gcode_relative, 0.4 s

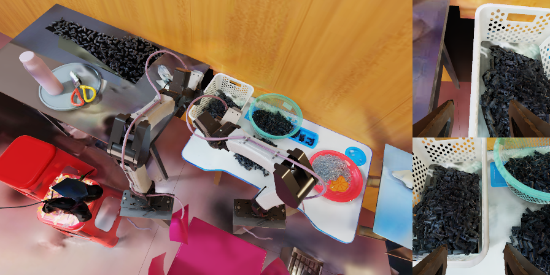R 296 -77 83, 71 -27 -65, -42 -90 -9, 47. L 451 62 82, 65 -37 -66, -41 -91 10, 46. Camera -181 -6 891, 46 2 -89, 7 -100 2

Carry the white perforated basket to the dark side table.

T1 G91 G1 X42.4 Y-19.6 Z-25.5 A-0.1 B0.1 C-0.3 S46.0
T2 G91 G1 X41.1 Y-20.8 Z-29.8 A0.0 B0.0 C0.0 S45.9
